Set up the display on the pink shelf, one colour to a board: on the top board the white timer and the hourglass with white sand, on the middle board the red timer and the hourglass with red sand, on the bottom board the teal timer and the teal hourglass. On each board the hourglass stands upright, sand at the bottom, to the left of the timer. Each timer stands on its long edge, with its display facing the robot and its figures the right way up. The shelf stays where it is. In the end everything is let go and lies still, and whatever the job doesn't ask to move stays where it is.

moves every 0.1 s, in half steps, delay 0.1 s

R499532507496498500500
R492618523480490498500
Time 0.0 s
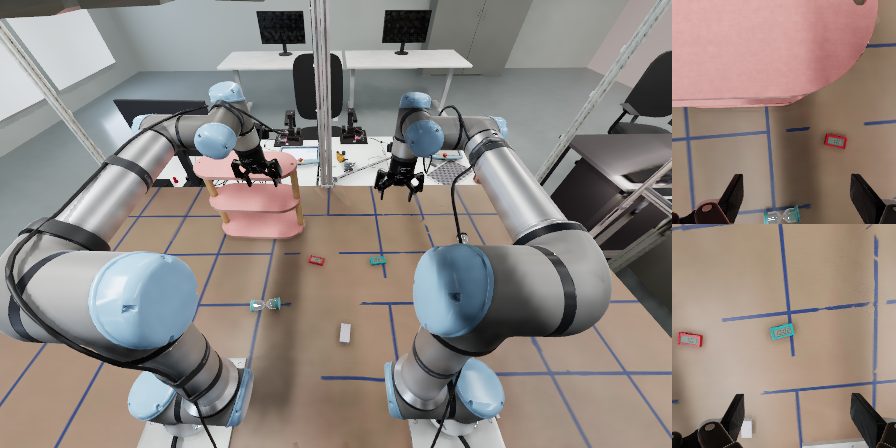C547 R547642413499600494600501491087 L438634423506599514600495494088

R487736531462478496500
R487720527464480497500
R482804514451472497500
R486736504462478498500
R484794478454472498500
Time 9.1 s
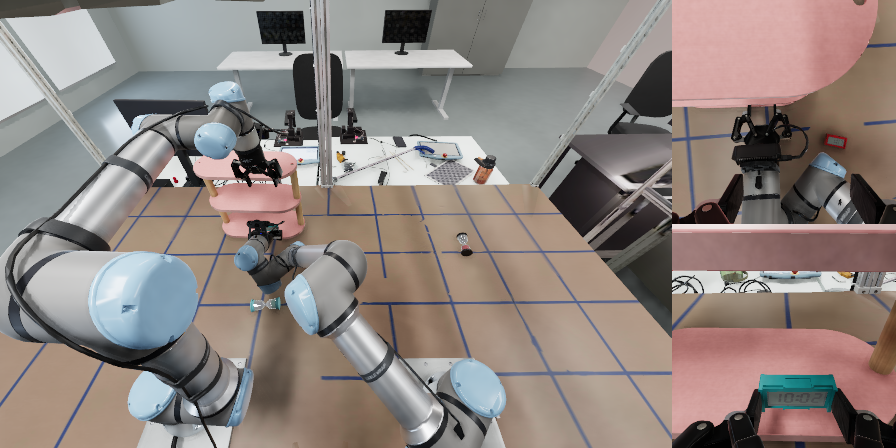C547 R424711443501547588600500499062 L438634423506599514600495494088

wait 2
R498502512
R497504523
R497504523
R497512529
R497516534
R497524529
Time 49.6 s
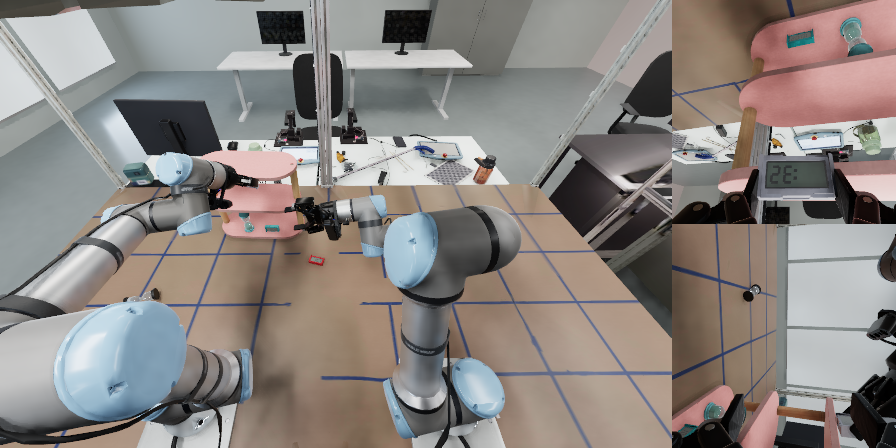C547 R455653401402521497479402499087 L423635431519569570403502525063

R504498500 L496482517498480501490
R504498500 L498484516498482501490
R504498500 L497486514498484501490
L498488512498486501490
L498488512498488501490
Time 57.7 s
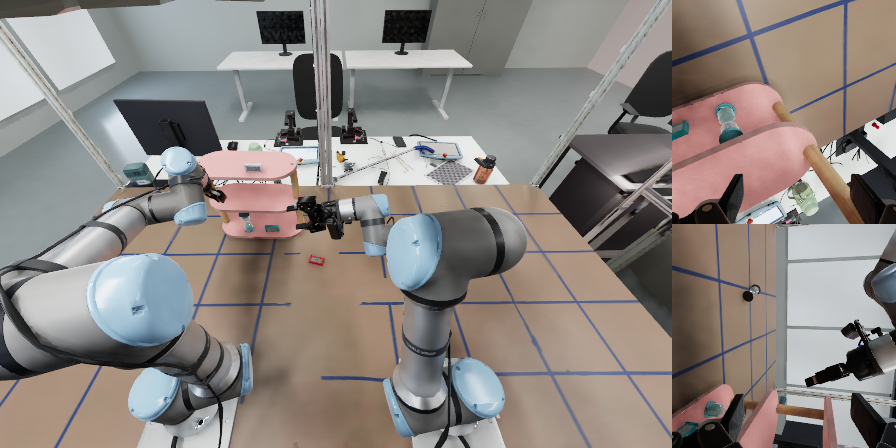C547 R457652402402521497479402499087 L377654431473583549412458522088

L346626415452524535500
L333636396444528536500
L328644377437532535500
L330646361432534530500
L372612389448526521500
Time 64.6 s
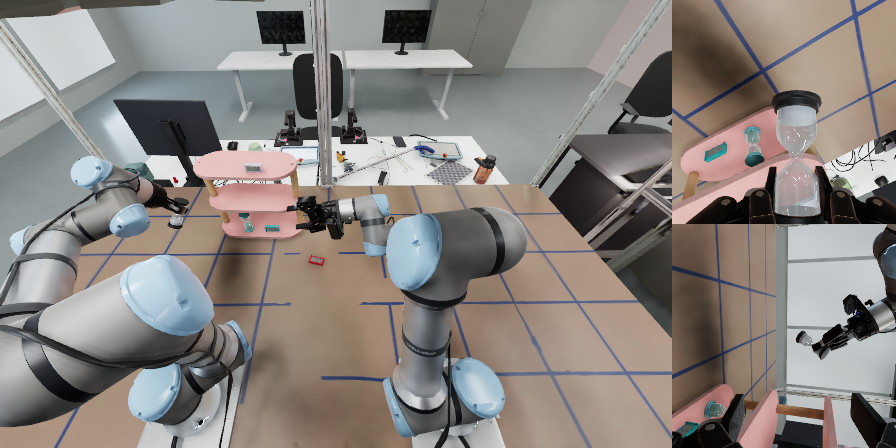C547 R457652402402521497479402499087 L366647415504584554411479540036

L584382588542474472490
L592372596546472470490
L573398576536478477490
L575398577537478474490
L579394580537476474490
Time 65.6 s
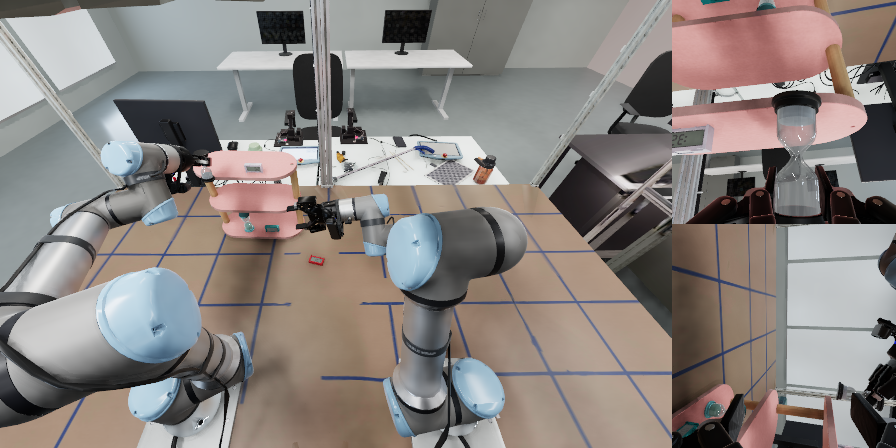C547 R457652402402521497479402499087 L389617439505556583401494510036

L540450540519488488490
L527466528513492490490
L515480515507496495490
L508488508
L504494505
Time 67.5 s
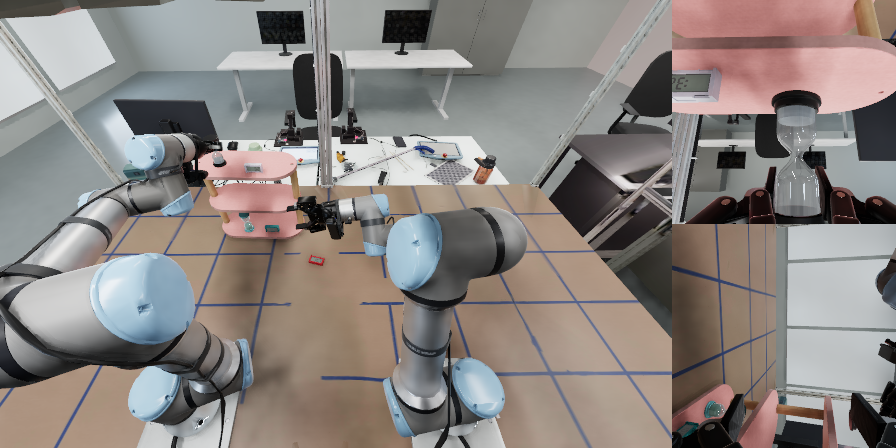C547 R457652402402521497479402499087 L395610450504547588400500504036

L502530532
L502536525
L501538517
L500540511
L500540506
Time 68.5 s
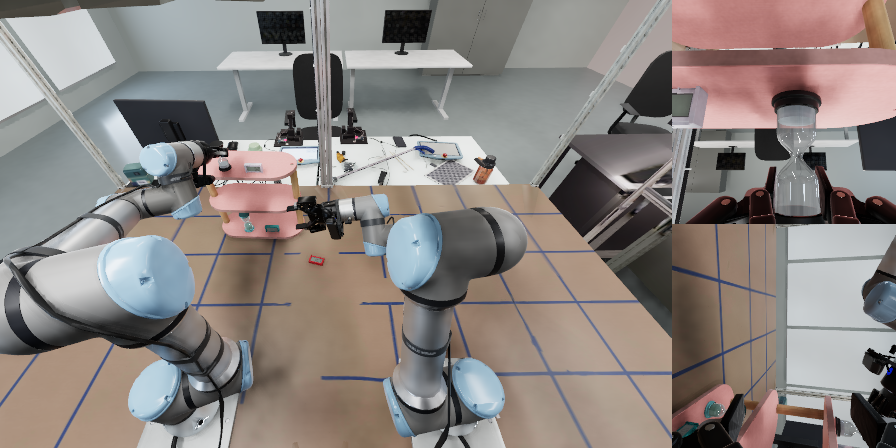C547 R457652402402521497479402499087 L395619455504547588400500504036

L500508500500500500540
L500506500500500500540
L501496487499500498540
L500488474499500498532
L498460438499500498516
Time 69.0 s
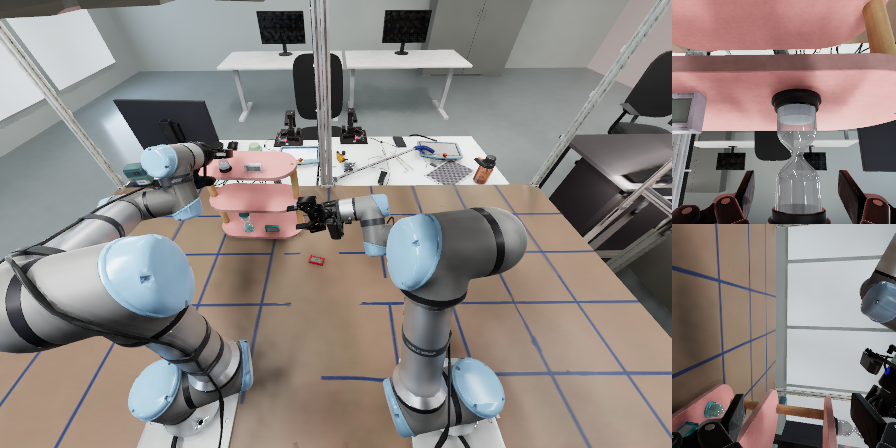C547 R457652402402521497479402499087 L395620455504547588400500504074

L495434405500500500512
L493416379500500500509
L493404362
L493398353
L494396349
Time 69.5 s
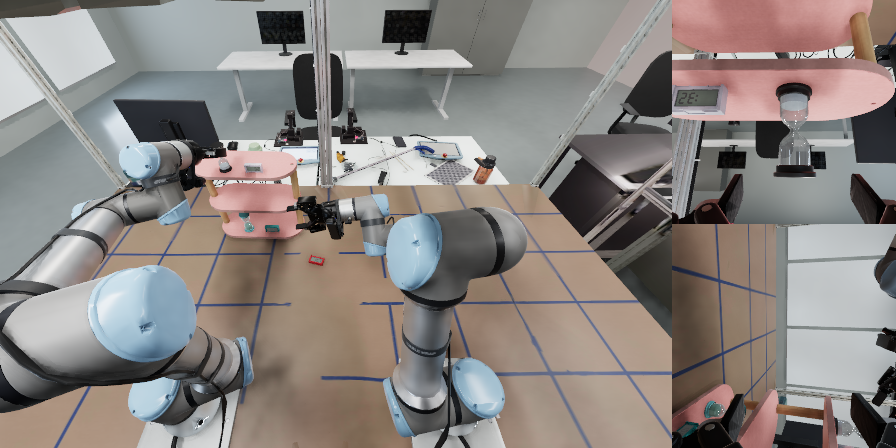C547 R457652402402521497479402499087 L394609439504547588400500504088

L497420382
L499446418
L500470452
L501486476
L500492489
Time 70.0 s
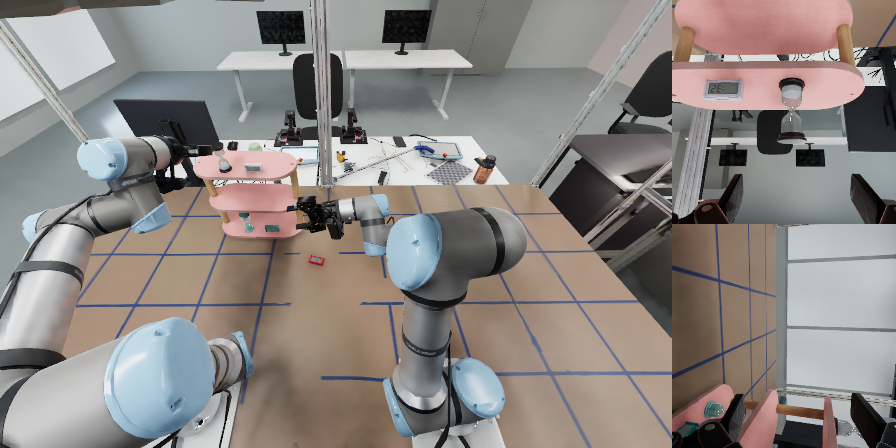C547 R457652402402521497479402499087 L394599426504547588400500504088

L500496496
hold
hold
L500502504
L500502504
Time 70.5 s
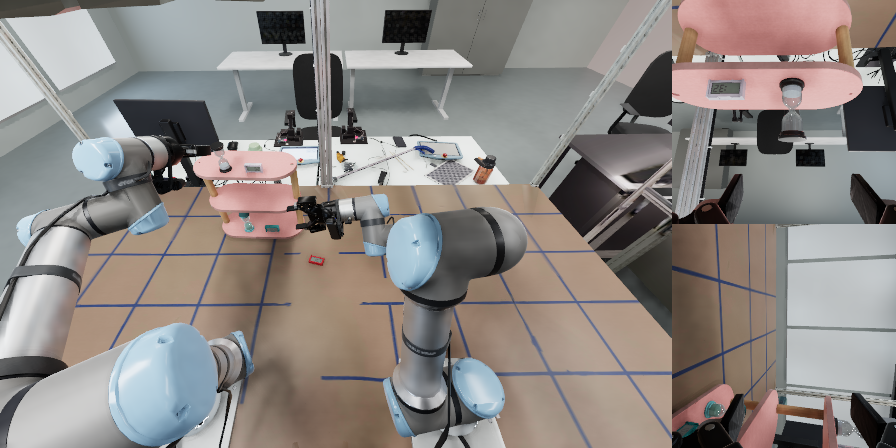C547 R457652402402521497479402499087 L394599424504547588400500504088

L500502504
hold
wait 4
R497504503497502499500
R494518516495504493500
R489542535489508485500
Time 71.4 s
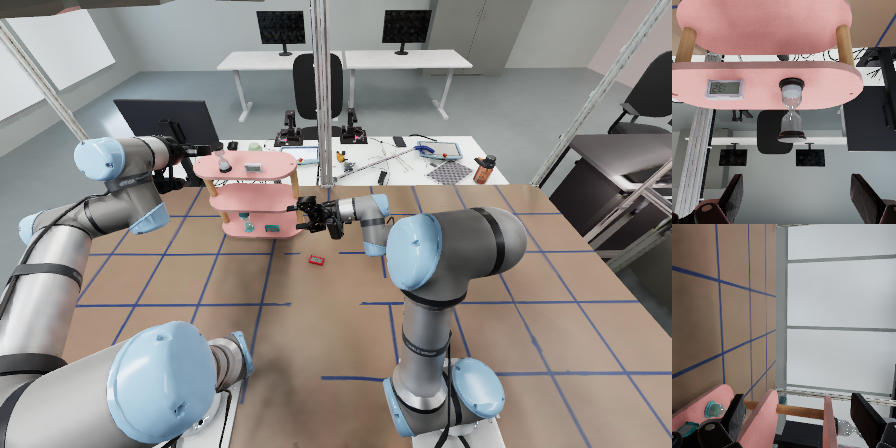C547 R457652402402521497479402499087 L394599425504547588400500504088

R484570556483512475500
R481602573476514462500
R480632582470516449500
R484660582466518438500
R496682573462516429500
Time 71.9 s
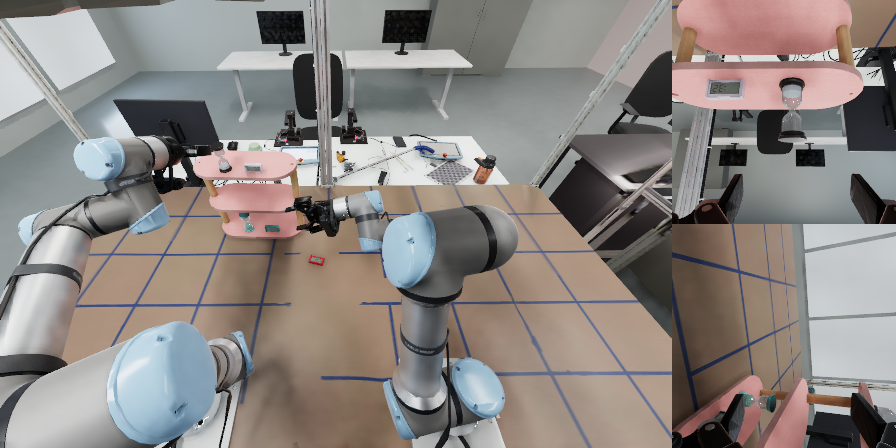C547 R455663410406535501465407511087 L394599425504547588400500504088

R509696557460514419500
R526702537461508412500
R544698517462504408500
R561686496463498405500
R577666477465492404500
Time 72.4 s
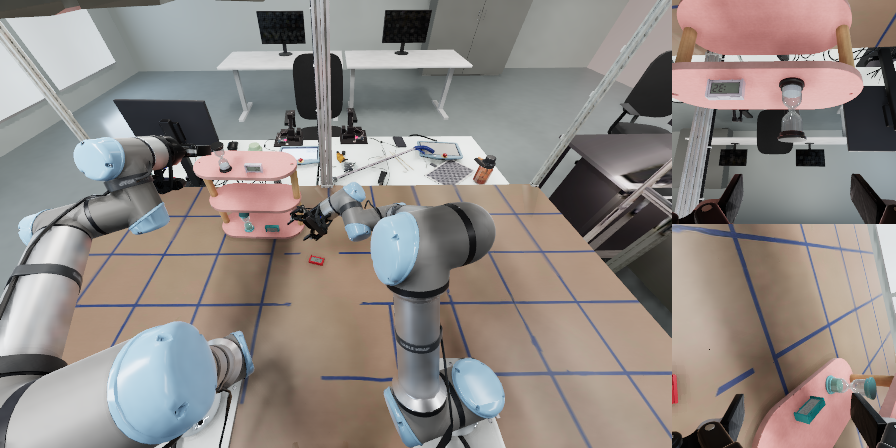C547 R456692419429570495432433531087 L394599425504547588400500504088

R589640465468486407500
R595612456470482413500
R594586455473480420500
R586562458478480431500
R574542465481482443500
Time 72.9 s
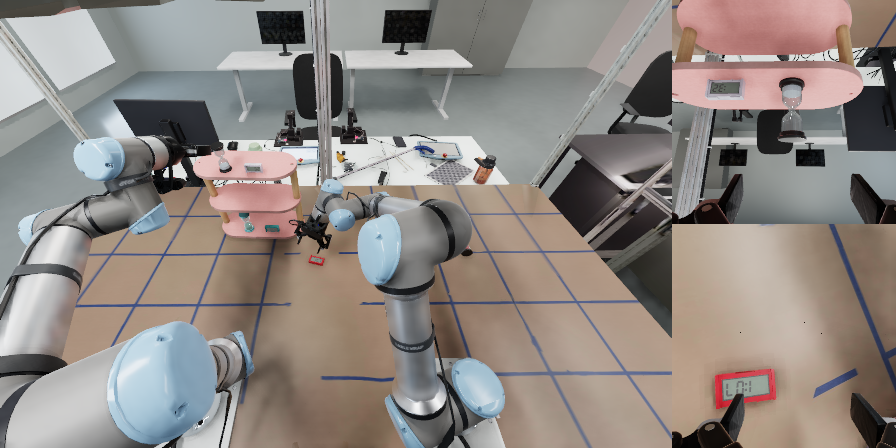C547 R470714413473593477407481532087 L394599425504547588400500504088

R556526474487486458500
R536514483491490473500
R522508491496494484500
R511504495497496493500
R506502498
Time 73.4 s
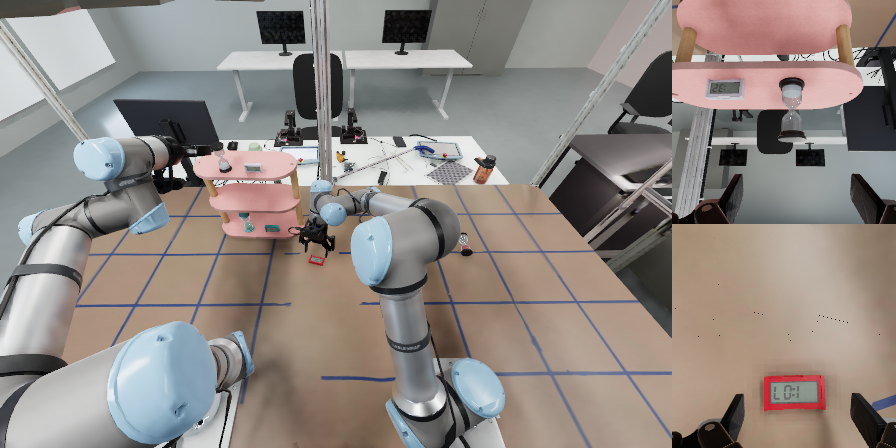C547 R476717410490595471404499528087 L394599425504547588400500504088

hold
hold
hold
hold
R498512501
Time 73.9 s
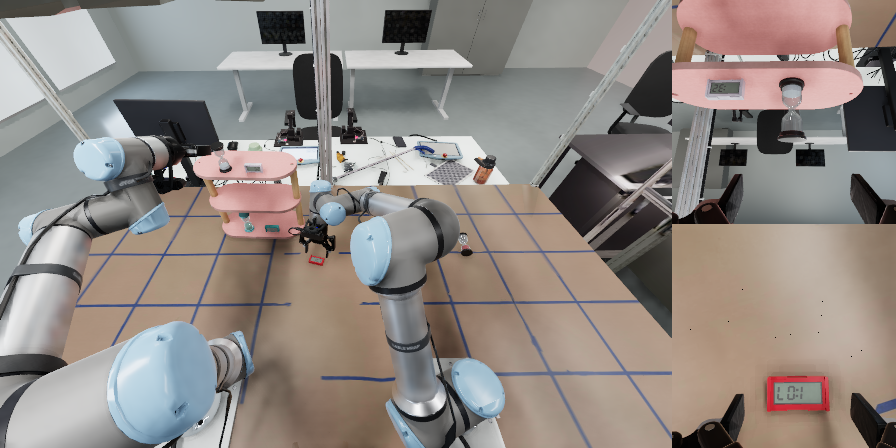C547 R477718410492595470404500527087 L394599425504547588400500504088

R496524502
R497534503
R497538503500498500495
R496540502500498500495
R497538499500498500492
R497534499
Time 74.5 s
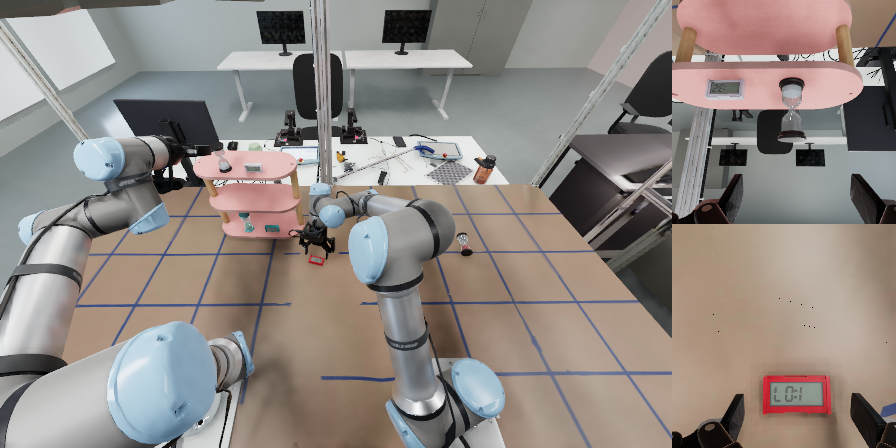C547 R476722410492595470403500526085 L394599425504547588400500504088

R499528498
R500522500
R500516500500502500460
R500510500500502500460
R499506498500502500460
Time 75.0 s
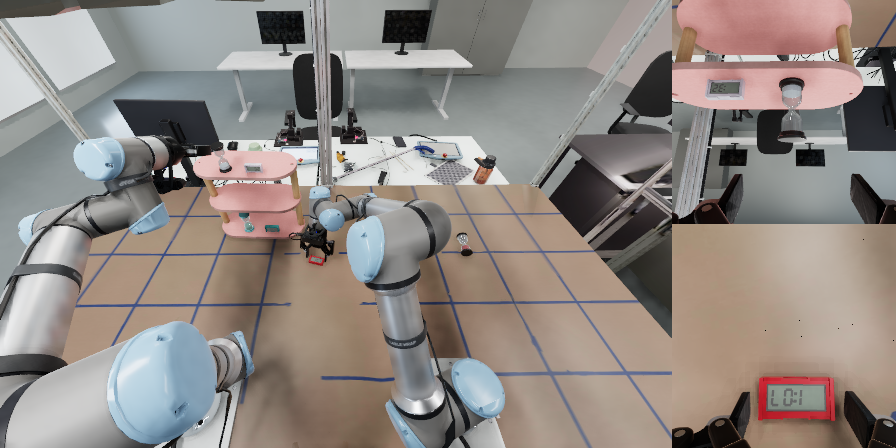C547 R476726410492595470403500526079 L394599425504547588400500504088

R501504497
R501482497500500500460
R501456497500500500460
R489444505511498500460
R473436513523498497460
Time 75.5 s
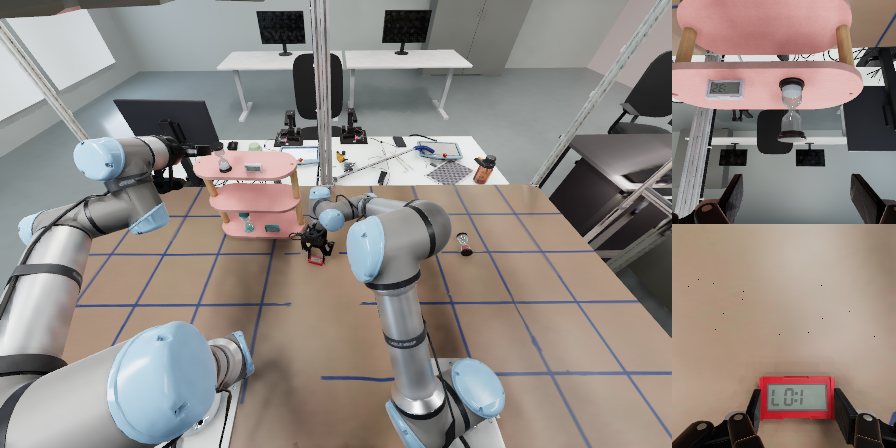C547 R476724410492595470403500526062 L394599425504547588400500504088

R456430525539496495490
R442426533552494494490
R432424535558492493490
R427420539562492492490
R424418540564492493490
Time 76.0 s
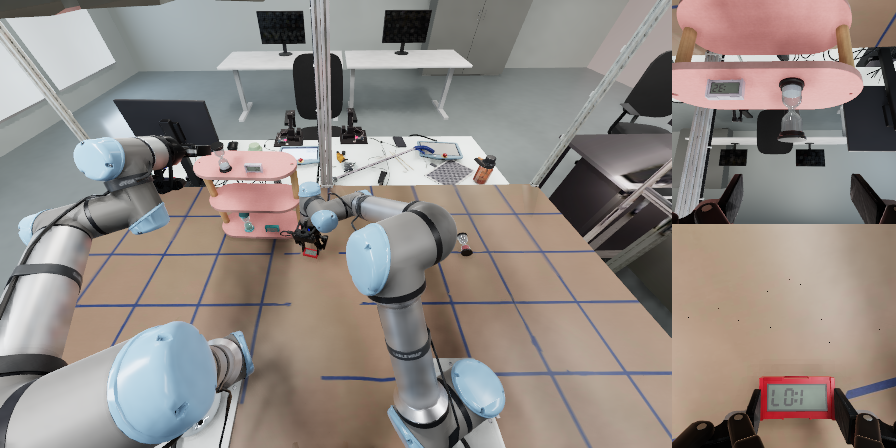C547 R470715414495599489403498523062 L394599425504547588400500504088

R424418540566492492490
R422416541566492492490
R421416539568492491490
R421416539566492492490
R421416539566492492490
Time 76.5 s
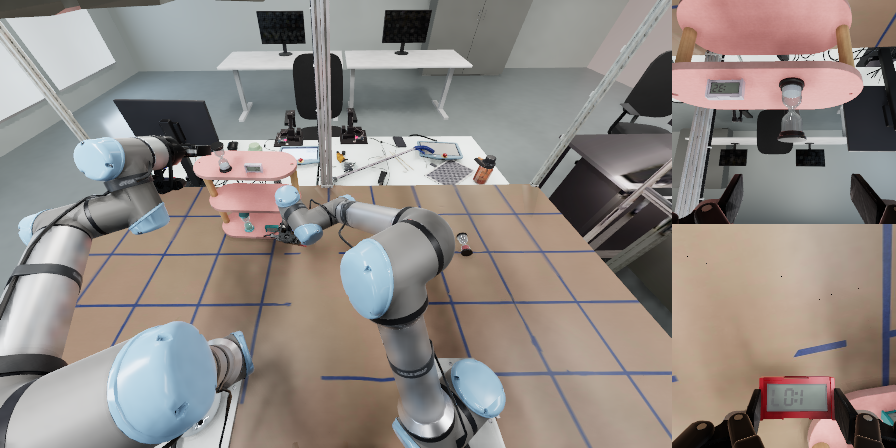C547 R458704420500597523402496517062 L394599425504547588400500504088

R419418540566492492490
R419420540566492492490
R417418541568492491490
R419418540568492491490
R418418538566492492490
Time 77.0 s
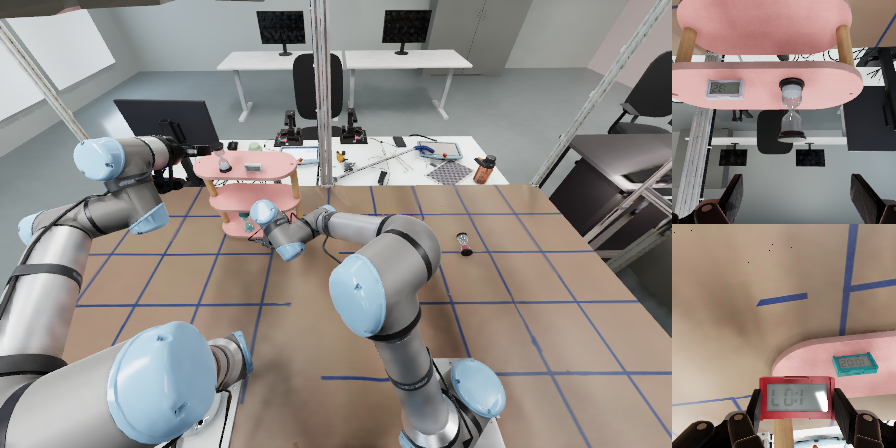C547 R446692426502584555401495511062 L394599425504547588400500504088

R418418538566492492490
R418420538566492492490
R418420538566492492490
R418420538566492492490
R418422538566492492490
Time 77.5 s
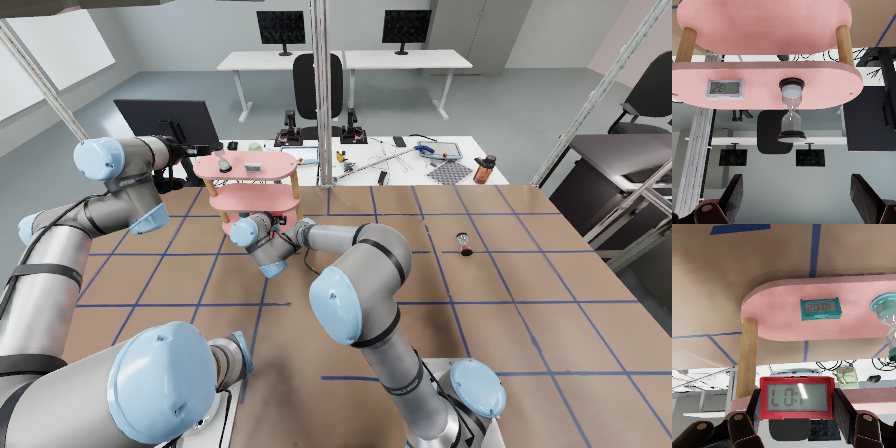C547 R434680433502560580400497505062 L394599425504547588400500504088

R429432532558494493490
R439442525550494495490
R459460517535496496490
R476474510523498497490
R487484505513500499490
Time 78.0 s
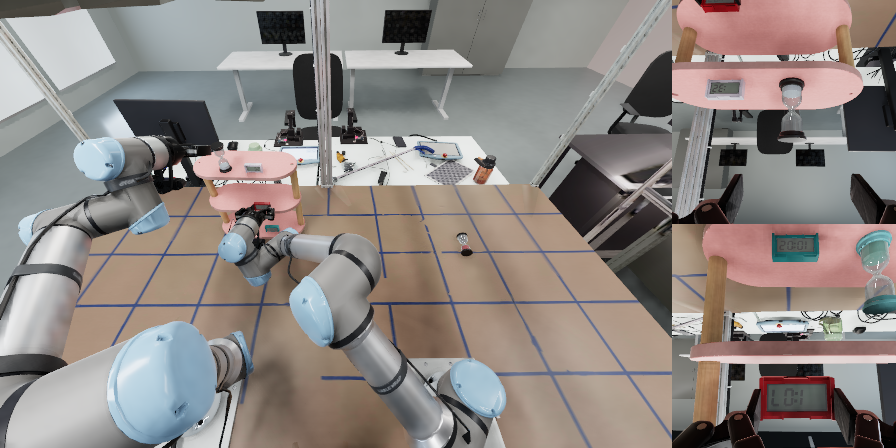C547 R423670438501535594400500501062 L394599425504547588400500504088

R494492502506500500490
R498494501
hold
hold
hold
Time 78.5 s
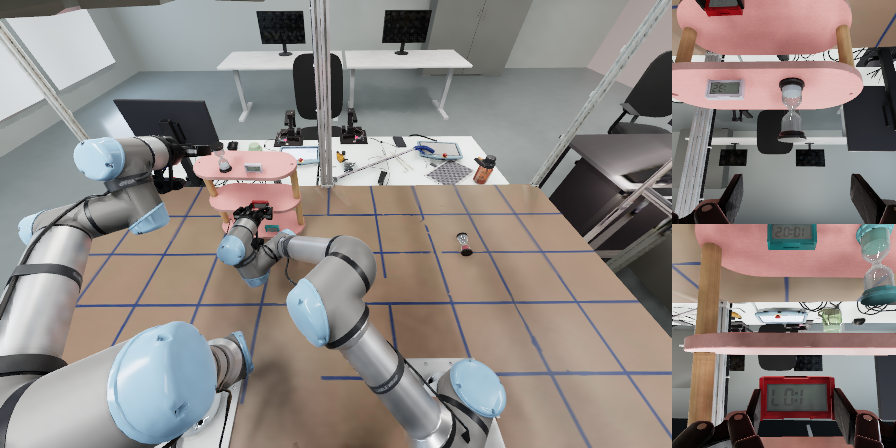C547 R422669438501531595400500501062 L394599425504547588400500504088

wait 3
R498502512
R499504524
R499504535
R500506541
R501508543
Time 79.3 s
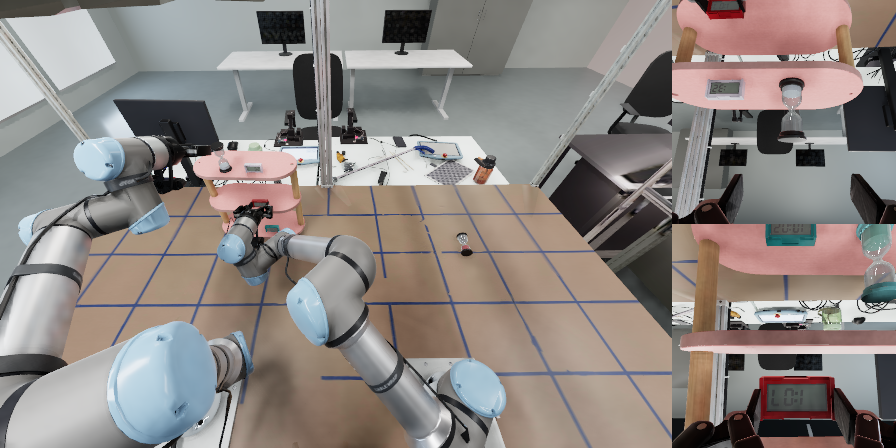C547 R422669440501531595400500501062 L394599425504547588400500504088

R499510546
R500512548
R499514546
R500518537
R500524530
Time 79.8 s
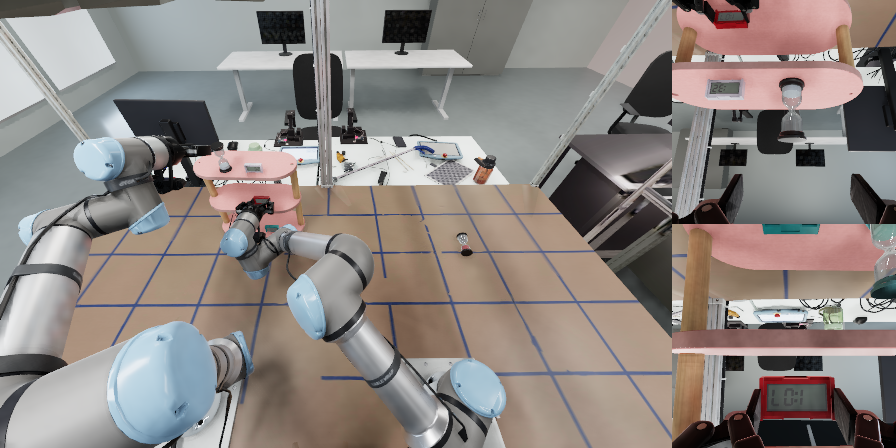C547 R422670446501531595400500501062 L394599425504547588400500504088

R500526522
R502528514
R501524508
R502520506
R502514504500498500526
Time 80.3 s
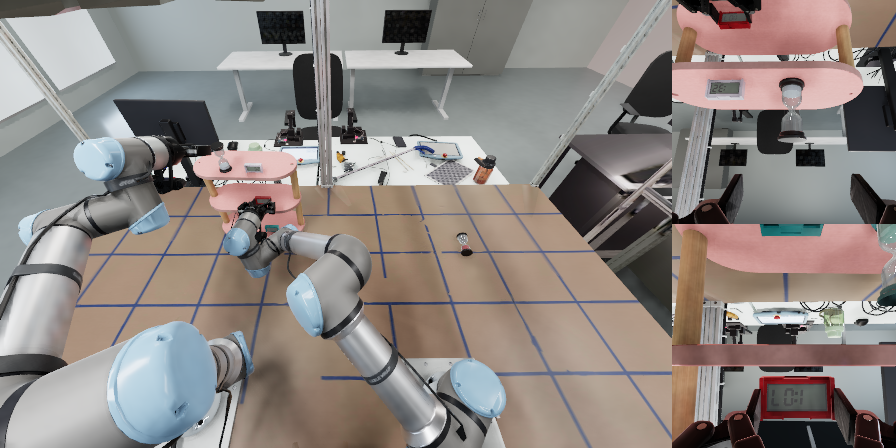C547 R422674449501531595400500501062 L394599425504547588400500504088

R502510504500498500526
R501508502500500500526
R501508502500500500526
R502498488500500500523
R502488478500500500507
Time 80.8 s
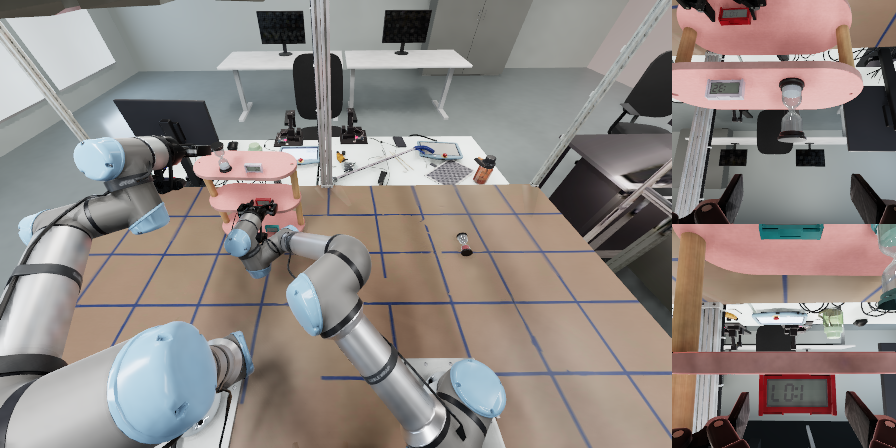C547 R422675450500531595400500500084 L394599425504547588400500504088

R501464445
R499436414
R519422416496506506500
R541418427493514509500
R571408440487522516500
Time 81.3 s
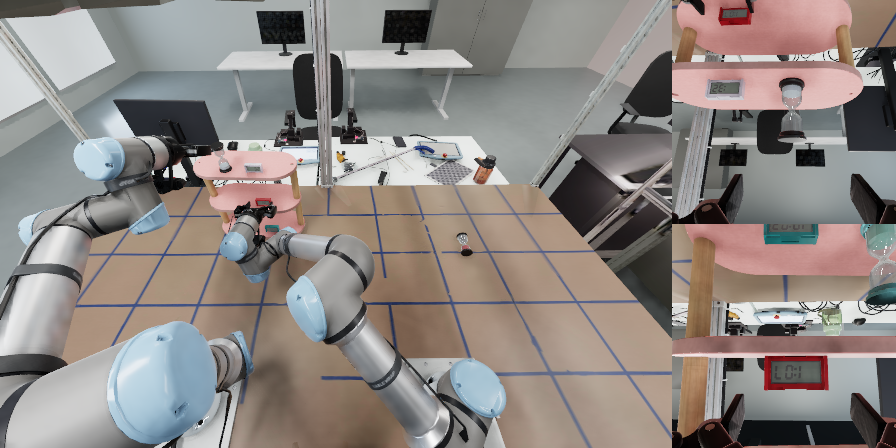C547 R423668441501532595400499501087 L394599425504547588400500504088

R592402451485530521500
R606396454482534525500
R615392454481536527500
R622390456480538530500
R627390456480540530500
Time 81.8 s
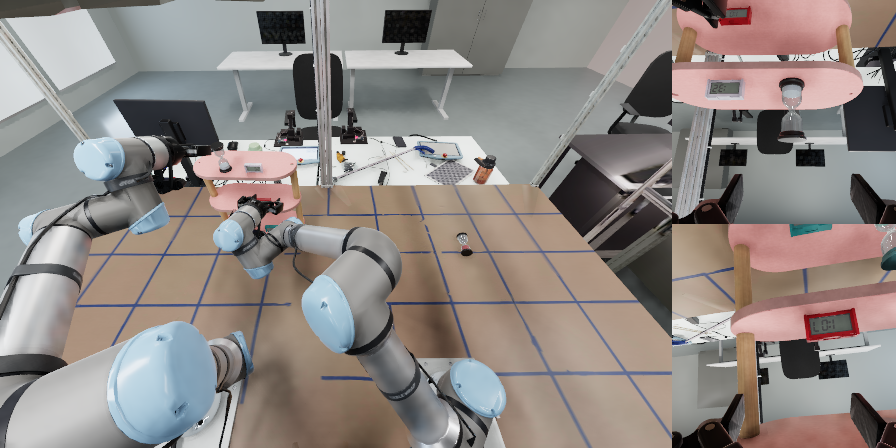C547 R437654433512541590402488518087 L394599425504547588400500504088

R629392455480540530500
R629392455480540530500
R630394453479540528500
R630394453479540528500
R614408457482534525500
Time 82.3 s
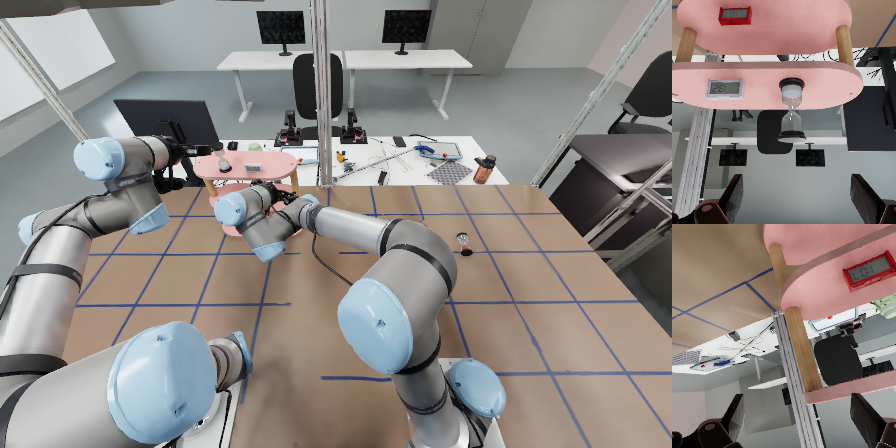C547 R456638427522553582411476539087 L394599425504547588400500504088

R599420463483530522500
R571444473489522515500
R544464482494514511500
R526478489496508506500
R513486495
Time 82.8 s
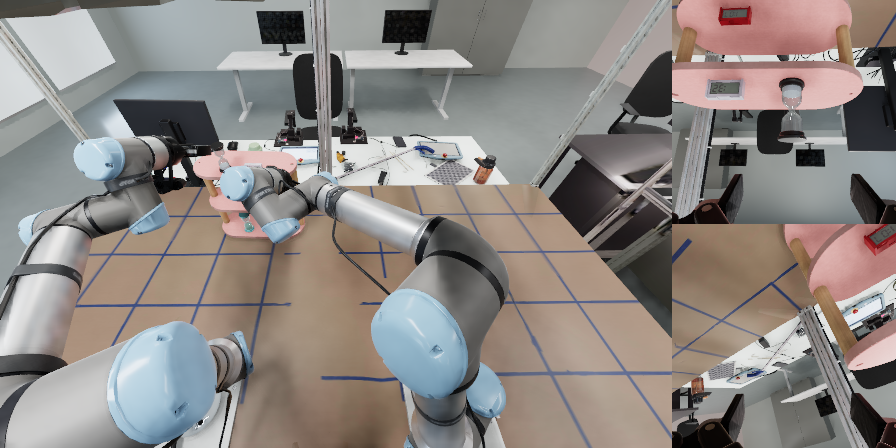C547 R467629423527560575419472551087 L394599425504547588400500504088

R506490498
R504492498
R502492499
R500496500
hold
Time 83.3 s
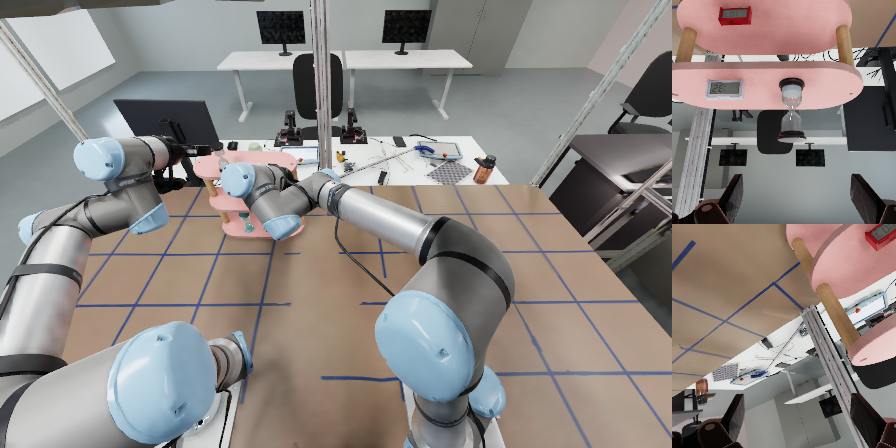C547 R468628422527561574420472553087 L394599425504547588400500504088

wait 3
R508506508501502502500
R528522525498510505500
R562546555493522509500
R605576586489536515500
R654608616483552522500
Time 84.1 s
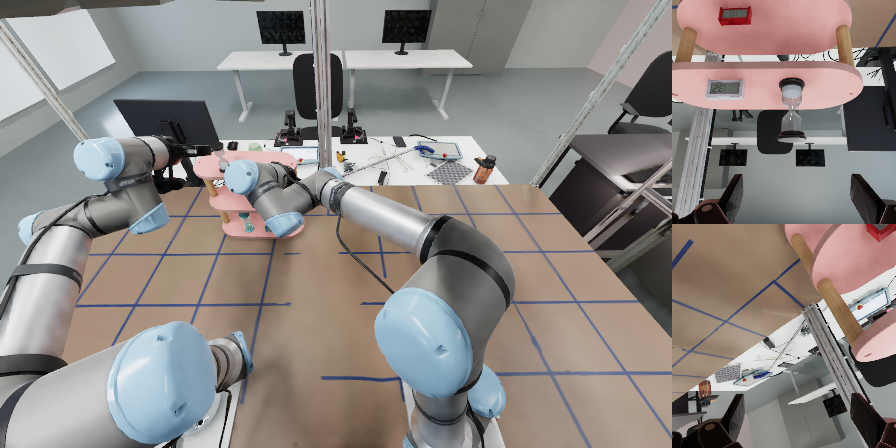C547 R471629425529562573423470556087 L394599425504547588400500504088

R706636637480570530500
R673612610484558524500
R712630615482572529500
R659596581488554522500
R709620586485572528500
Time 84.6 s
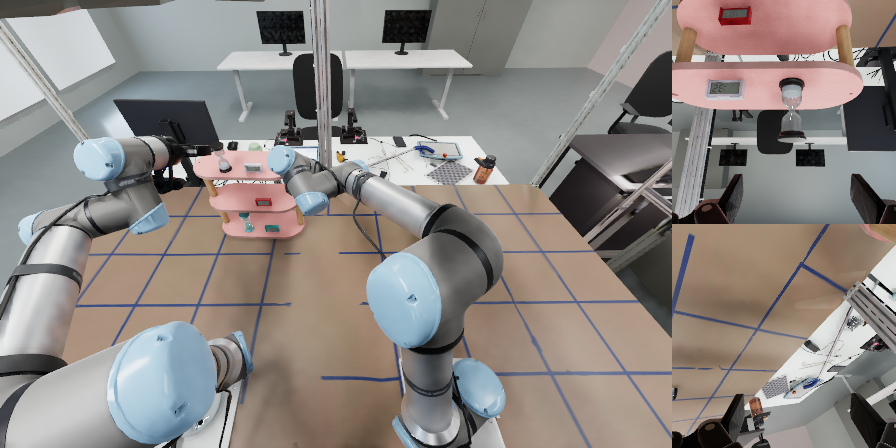C547 R500648445540573555451467581087 L394599425504547588400500504088

R763642586483590533500
R723620568485576528500
R773640558485594532500
R705604536488572524500
R755624524488592529500
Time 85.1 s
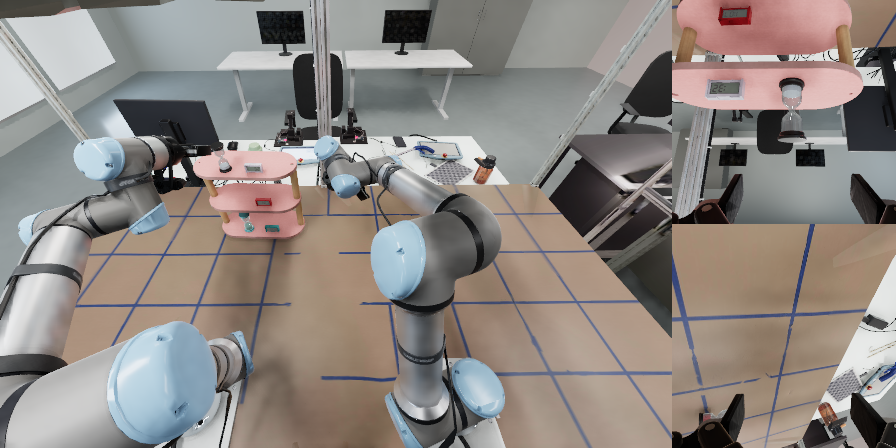C547 R531664455546582533488469594087 L394599425504547588400500504088

R694594513490570522500
R748616497489594526500
R689590491491572519500
R740610472488596524500
R682584474492574518500
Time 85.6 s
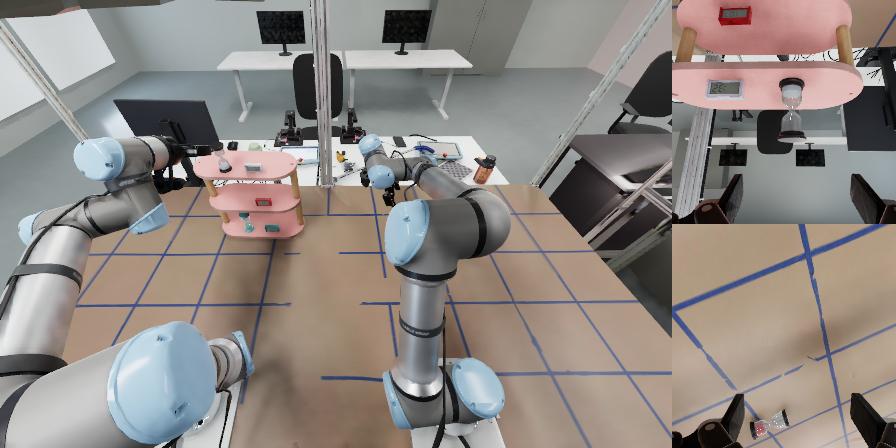C547 R568681457543590507536476590087 L394599425504547588400500504088

R725600452490596522500
R753610427488612524500
R707590436491594519500
R723596416489606520500
R720594400487610521500
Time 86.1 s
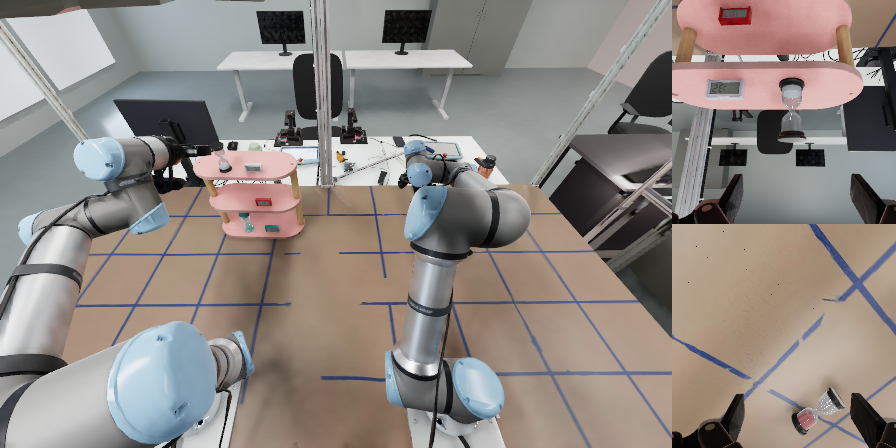C547 R602696449530594483578486562087 L394599425504547588400500504088

R671574416489588515500
R671572405487592516500
R657566403486590514500
R648562402486588514500
R627552408488580512500
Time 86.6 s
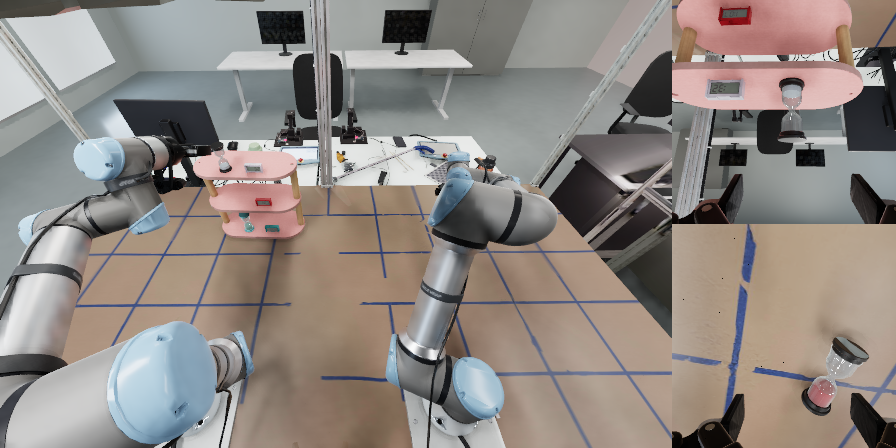C547 R627706437512594469597495522087 L394599425504547588400500504088

R596540428490560508500
R562526451493540505500
R535516470495524504500
R517510484496512502500
R507506491498506501500
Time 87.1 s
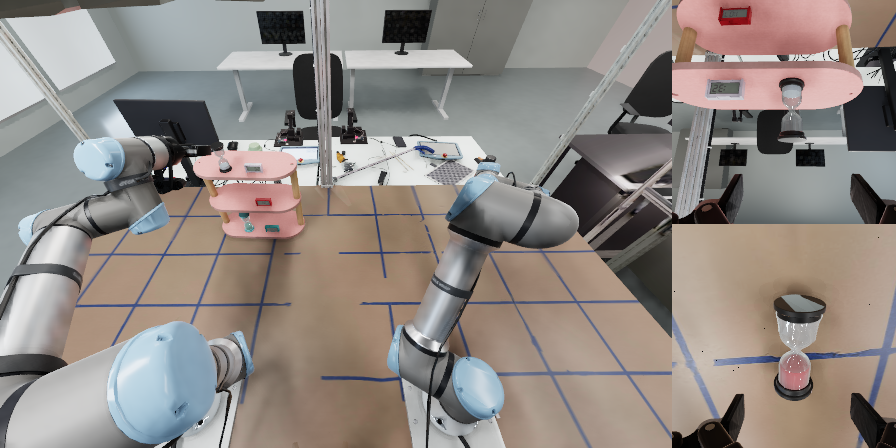C547 R640711427498593463600500493087 L394599425504547588400500504088

R502504495
R501504497
R499504498
R499504498
R497504499
hold
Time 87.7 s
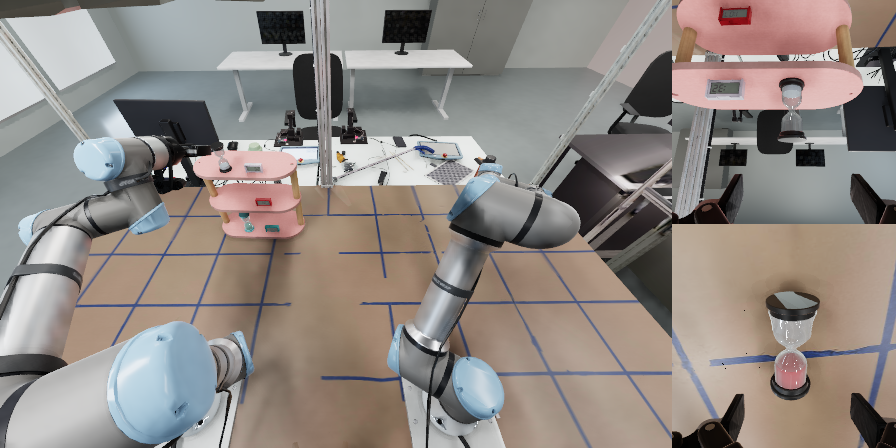C547 R641712426497593463600500491087 L394599425504547588400500504088

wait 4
R498510501
R499522503
R499530503
R499538503500500500492
R498542501500502500492
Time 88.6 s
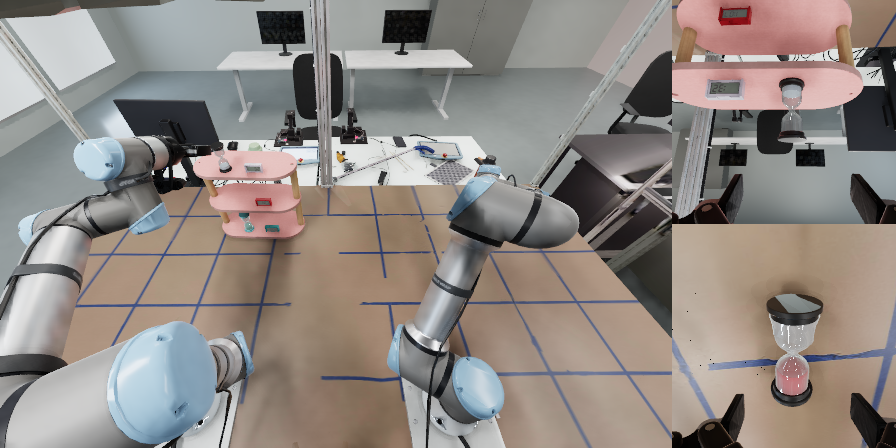C547 R641714426497593463600500491087 L394599425504547588400500504088

R498542501500502500492
R498540501
R498540501500500500490
R499536503500500500483
R499532503500500500483
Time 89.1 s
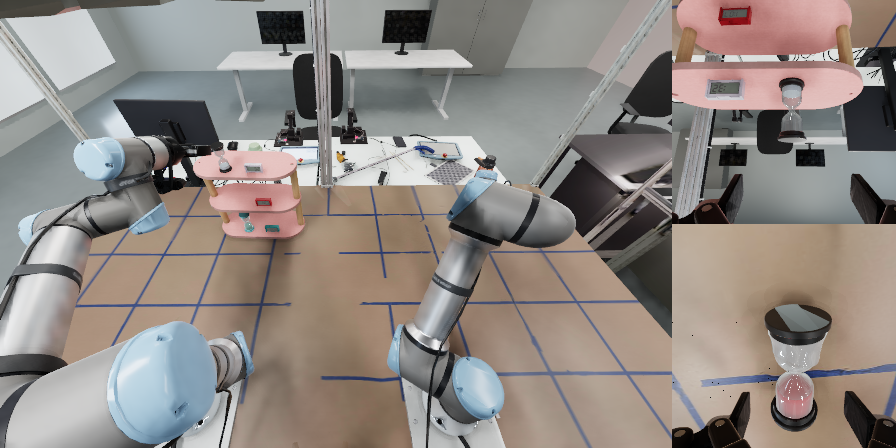C547 R640720427496593463600500490079 L394599425504547588400500504088

R501526502500500500483
R500520500500500500490
R500514500500500500460
R500508500500500500460
R500504500500500500460
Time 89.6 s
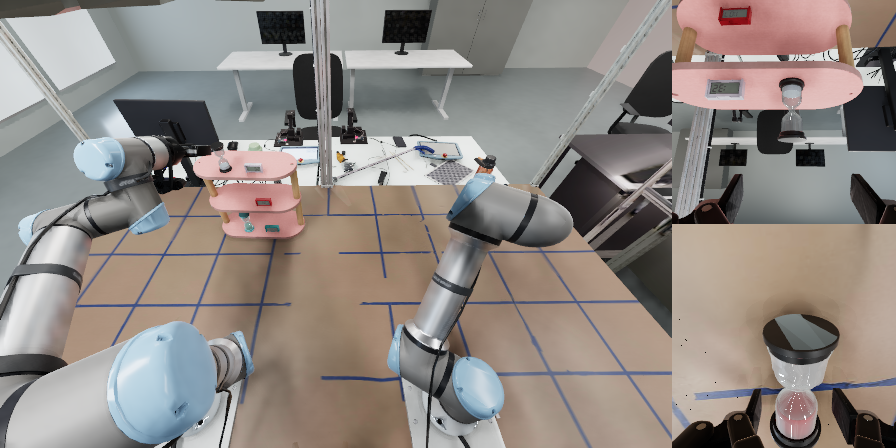C547 R640724427497593463600500490062 L394599425504547588400500504088

R500502500500500500460
R500482500500500500460
R500460500500500500465
R500414500500500500465
R501370502500500500465
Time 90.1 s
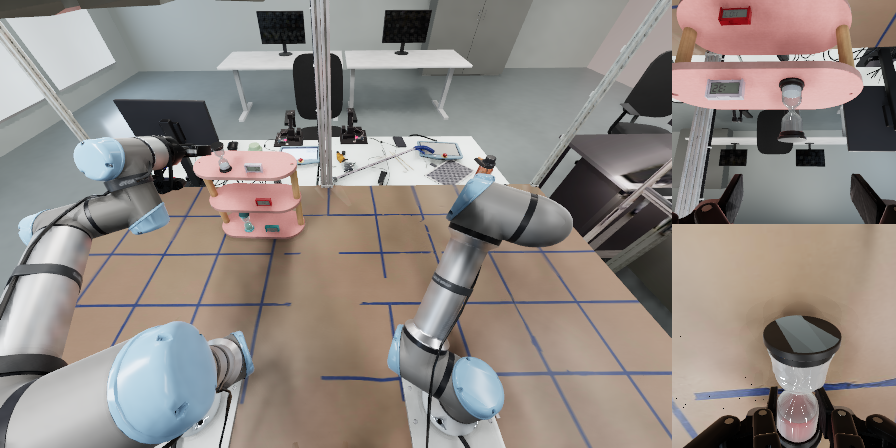C547 R640723426496593462600500490035 L394599425504547588400500504088

R501384502
R501412502
R501446502
R503468501
R503482501
